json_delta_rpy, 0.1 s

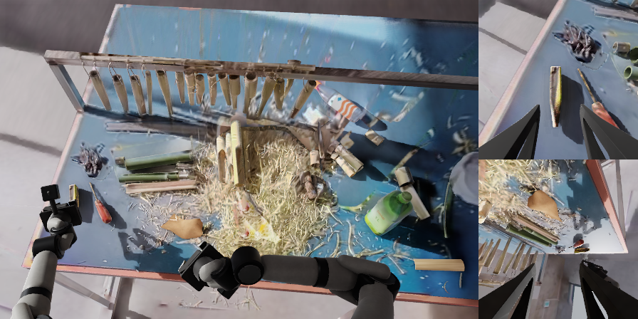R 324 142 203, 54 39 -75, -73 65 -18, 50. L 512 558 95, 77 20 -61, 25 -97 0, 45. Camera 42 20 1220, 49 0 -87, 1 -100 0

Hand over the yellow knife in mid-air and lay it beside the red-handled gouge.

{"left": {"position": {"x": -1.2, "y": -0.1, "z": 1.4}, "grip": 0.51}}
